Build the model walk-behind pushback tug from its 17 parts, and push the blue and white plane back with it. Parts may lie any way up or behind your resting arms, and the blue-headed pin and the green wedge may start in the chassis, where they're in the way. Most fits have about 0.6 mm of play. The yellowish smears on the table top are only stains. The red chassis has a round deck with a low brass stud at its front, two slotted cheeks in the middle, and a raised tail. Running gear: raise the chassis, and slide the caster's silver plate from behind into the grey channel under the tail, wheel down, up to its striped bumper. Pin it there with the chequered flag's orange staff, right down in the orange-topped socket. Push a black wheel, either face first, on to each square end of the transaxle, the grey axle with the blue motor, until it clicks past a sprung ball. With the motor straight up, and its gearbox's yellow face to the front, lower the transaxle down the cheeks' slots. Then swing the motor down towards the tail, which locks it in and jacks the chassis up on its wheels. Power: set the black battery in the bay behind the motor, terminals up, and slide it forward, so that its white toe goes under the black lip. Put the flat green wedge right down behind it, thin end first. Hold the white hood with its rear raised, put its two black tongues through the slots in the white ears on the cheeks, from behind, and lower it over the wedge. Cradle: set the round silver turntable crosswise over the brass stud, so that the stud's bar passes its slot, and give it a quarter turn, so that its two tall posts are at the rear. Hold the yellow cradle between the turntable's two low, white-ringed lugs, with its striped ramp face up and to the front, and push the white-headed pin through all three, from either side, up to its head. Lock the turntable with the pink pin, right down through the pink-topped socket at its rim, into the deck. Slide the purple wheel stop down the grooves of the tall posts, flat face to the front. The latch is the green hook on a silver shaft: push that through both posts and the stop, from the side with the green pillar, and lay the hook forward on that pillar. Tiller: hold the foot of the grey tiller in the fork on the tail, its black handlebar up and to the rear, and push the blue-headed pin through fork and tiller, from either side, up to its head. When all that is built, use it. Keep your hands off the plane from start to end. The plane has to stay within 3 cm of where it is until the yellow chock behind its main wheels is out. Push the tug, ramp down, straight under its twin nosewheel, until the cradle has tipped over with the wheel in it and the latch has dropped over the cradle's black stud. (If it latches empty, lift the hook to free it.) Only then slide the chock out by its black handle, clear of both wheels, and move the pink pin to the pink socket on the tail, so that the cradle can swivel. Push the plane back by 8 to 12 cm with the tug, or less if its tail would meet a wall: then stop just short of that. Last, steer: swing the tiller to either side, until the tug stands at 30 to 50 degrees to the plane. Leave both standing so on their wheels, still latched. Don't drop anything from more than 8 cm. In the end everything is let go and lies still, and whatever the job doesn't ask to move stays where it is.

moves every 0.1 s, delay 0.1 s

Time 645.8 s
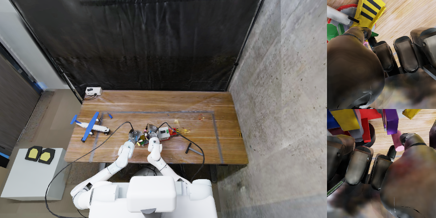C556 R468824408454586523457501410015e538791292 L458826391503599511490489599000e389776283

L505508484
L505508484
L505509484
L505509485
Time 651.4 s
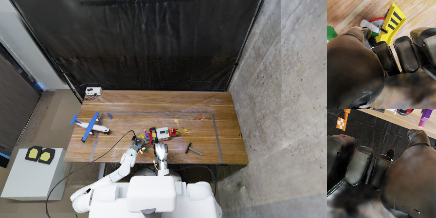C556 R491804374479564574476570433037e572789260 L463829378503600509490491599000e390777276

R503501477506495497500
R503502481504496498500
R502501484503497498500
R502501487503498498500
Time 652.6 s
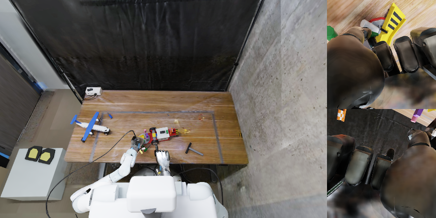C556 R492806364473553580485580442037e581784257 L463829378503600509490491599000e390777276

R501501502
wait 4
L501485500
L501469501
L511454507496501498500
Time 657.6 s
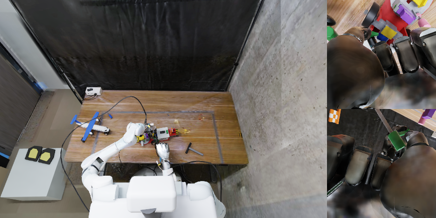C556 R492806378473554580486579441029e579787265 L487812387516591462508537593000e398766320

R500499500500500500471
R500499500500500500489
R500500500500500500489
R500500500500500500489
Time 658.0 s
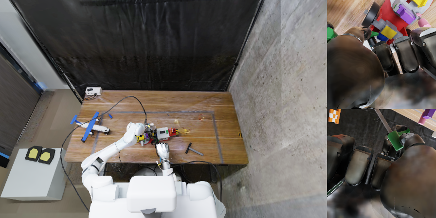C556 R492806378473554579486579441014e579787265 L487812387516591462508537593000e398766320

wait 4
L500500500500500500530
L500500500500500500530
L501501500500500500522
L501500500
L500500500
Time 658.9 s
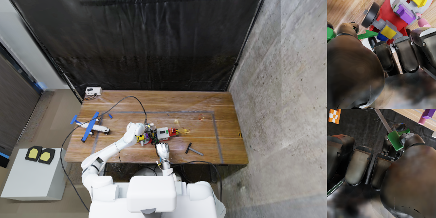C556 R492806378473554579486579441014e579787265 L487812387516591462508537593027e398766320

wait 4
L500497501
L499494503
L498488505
L498483507e493482513
L494477511499498497500e488478512
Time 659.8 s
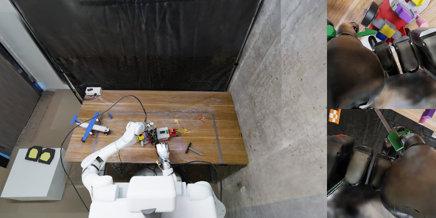C556 R492806378473554579486579441014e579787265 L487810388517591462509538592027e397765321

L487473516499496496500
L481481515497492491500
L479492511494489487500
L477502507492487486500e480503476
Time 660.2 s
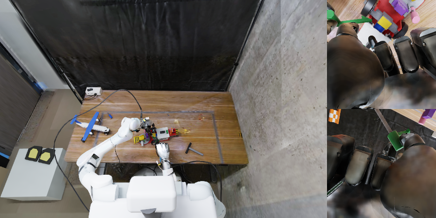C556 R492806378473554579486579441014e579787265 L483801392528587459507540591027e393760322

L477503505492488486500e482503475
L475502507493488487500
L476503506493488486500
L477503505492488486500
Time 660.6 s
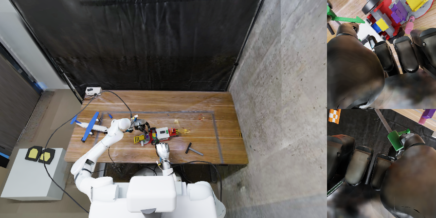C556 R492806378473554579486579441014e579787265 L476801393552574457502549587027e387762312

L477504505492488486500
L478503506492488486500
L478503505492488486500
L479503505492488486500
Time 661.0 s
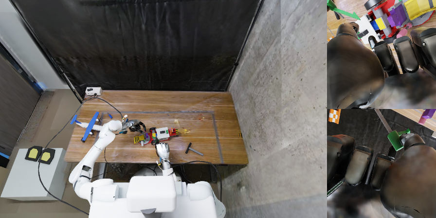C556 R492806378473554579486579441014e579787265 L469801395572557460500558582027e386766303

L479503504492488486500
L479503504492488485500
L479503504492488485500
L479503504492488486500
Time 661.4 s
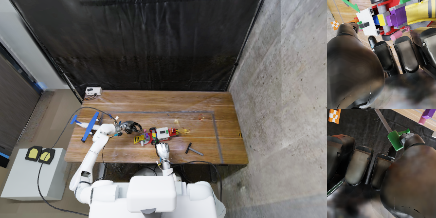C556 R492806378473554579486579441014e579787265 L461801397587536468501566575027e387771296

L479503504492488486500
L479503505492488486500
L479503504492488485500
L479503504492488485500
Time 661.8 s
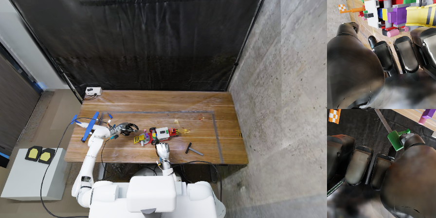C556 R492806378473554579486579441014e579787265 L454801398597515479504573569027e390775289

L479504504492488486500
L479503504492488486500
L480502504492488485500
L480503504492488486500
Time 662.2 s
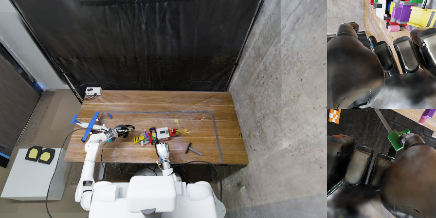C556 R492806378473554579486579441014e579787265 L447801400600493494509578562027e394779284

L482503503493489487500
L487502502495493491500
L496501501497496495500e502502496
L503498502498497497500
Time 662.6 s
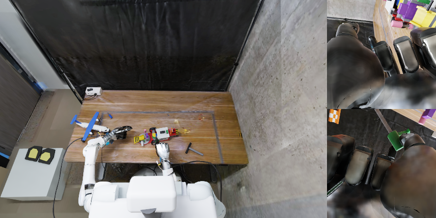C556 R492806378473554579486579441014e579787265 L441801401597477507514581557027e398782281

L507498501498498498500
L508498500
L507497500499499498500
L508498501499498497500
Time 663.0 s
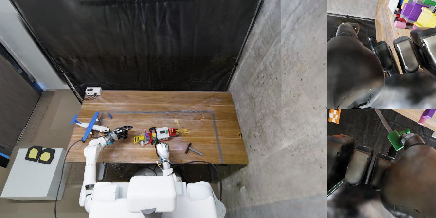C556 R492806378473554579486579441014e579787265 L443800402596475510515581556027e399783280

L505499500
L502499499
hold
hold
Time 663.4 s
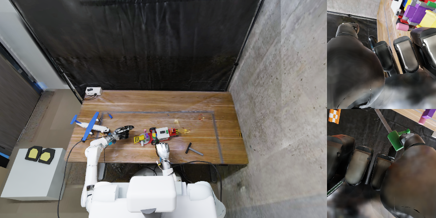C556 R492806378473554579486579441014e580787266 L445800402596473512516581556027e400784280

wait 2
R492495509496494502490
R484491517492487504490
R484483525493485505490
R485481527494485504490
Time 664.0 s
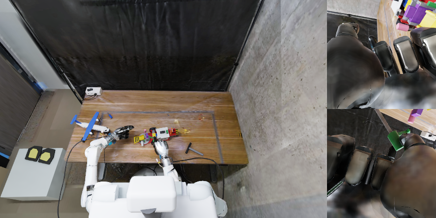C556 R486806381462560570491573432014e584785271 L445800402596473512516581556027e400784280

R485482527494484504490
R485481528494484504490
R486482530494485504490
R486482530494486504490
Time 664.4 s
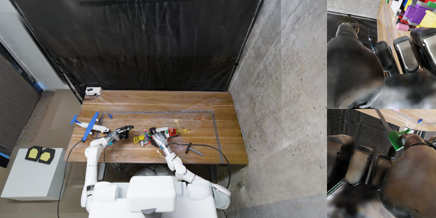C556 R478801389443564551503564423014e590781284 L445800402596473512516581556027e400784280

R494488522498492502490
R495488520498493502490
R490493516495491503490
R492490520496492502490
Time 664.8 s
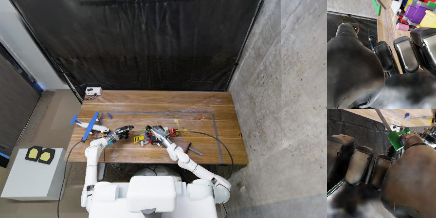C556 R473798395433565536513558420014e591778295 L445800402596473512516581556027e400784280

R496491515499496501490
R496493511499496501490
R494496509498495502490
R495495511498496502490
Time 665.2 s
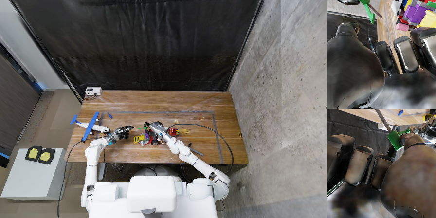C556 R470795399429565528518556419014e590777302 L445800402596473512516581556027e400784280

R496496509498496501490
R496496507498496501490
R496496508498497501490
R495496508498497501490
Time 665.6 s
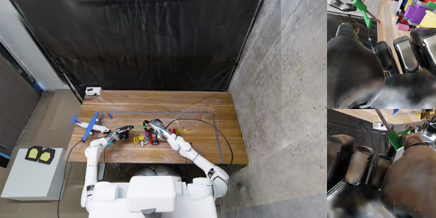C556 R468794402427564522522553418014e589776306 L445800402596473512516581556027e400784280

R496497505499497501490
R499498504
hold
hold
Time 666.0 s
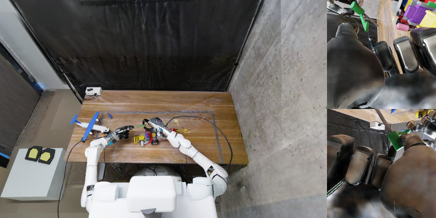C556 R467793404426564519525553419014e588775309 L445800402596473512516581556027e401784280

hold
hold
L508504505500500501490
L514507510500500501490
L514506508
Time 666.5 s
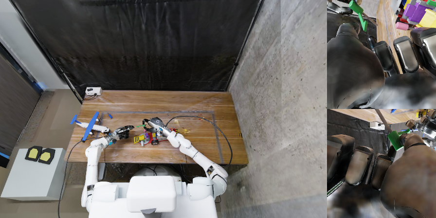C556 R467793404426564519525552418014e588775309 L446801403596474513515582556022e401784280

L512501505
L512499504
L510499503
L509498501
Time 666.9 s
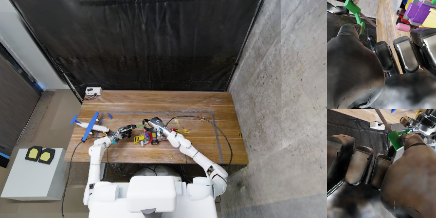C556 R467793404426564519524552418014e588775309 L451802405596474513515582556019e403785282

L508498501
L509497501
L509498501
L509497501
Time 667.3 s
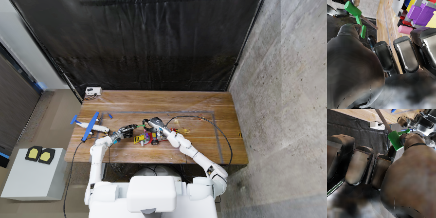C556 R467793404426564519524552418014e588775309 L453801406596474513515582556019e404786282

L509497501
L507498501
L504499500
hold
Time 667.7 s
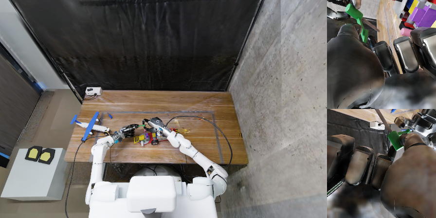C556 R467793404426564519524552418014e588775309 L456800406596474512515582556019e405786283

hold
hold
L501500500500500501481
L501500500500500501481
hold
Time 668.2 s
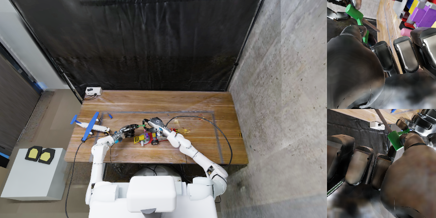C556 R467793404426564519524552418014e588775309 L456800406596474512515582556004e405786283

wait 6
R500500500500500500529
R500500500500500500529
R500500500500500500520
hold
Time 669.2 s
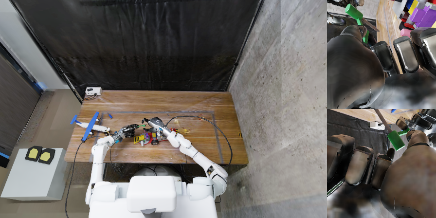C556 R467793404426564519524552418036e588775309 L456800406596475512515582556004e405786283

hold
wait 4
R501497499
R503494499
R507490498
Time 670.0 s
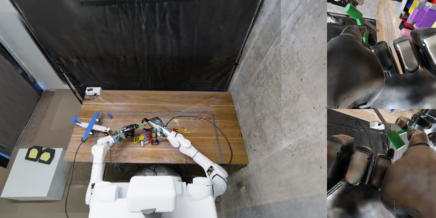C556 R467792404425564519524553419037e588775309 L456800406596474512515582556004e405786283

R510488498
R516481496499501499500
R521475494498503498500
R517480495499502498500
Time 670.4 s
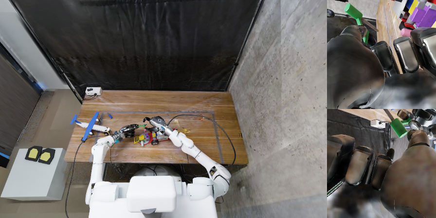C556 R472786403426565519524551417037e592772307 L456800406596474512515582556004e405786283

R521486491497504495500
R529490490494508491500
R527487489496507492500
R527493487495507492500
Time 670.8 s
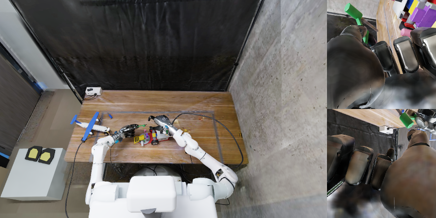C556 R481780401433571521521545413037e600768303 L456800406596474512515582556003e405786283

R533500487493510490500
R526501488495507492500
R524503487495506493500
R531508488494509491500
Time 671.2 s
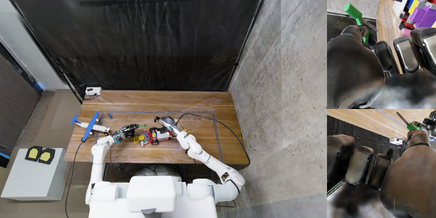C556 R493779398444580522515536408037e606762299 L456800406596474512515582556003e405786283

R526506489495508492500
R525507488495507492500
R529510488494508491500
R526509490495507492500
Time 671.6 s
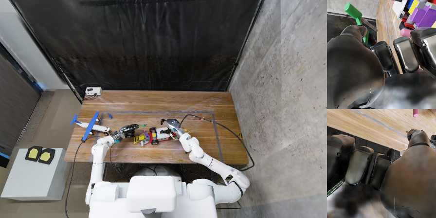C556 R504782394457588522507527404037e610757296 L456800406596474512515582556003e405786283

R525511489495507492500
R529513489494508491500
R525513489494507492500
R525514490495507492500
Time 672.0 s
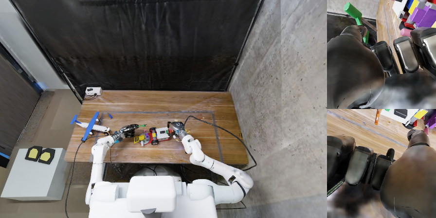C556 R516787391470593519499519402037e612753295 L456800406596474512515582556003e405786283

R527516490495508491500
R526516490495508492500
R524517490494507493500e499502502
R526519490494508492500e498504501
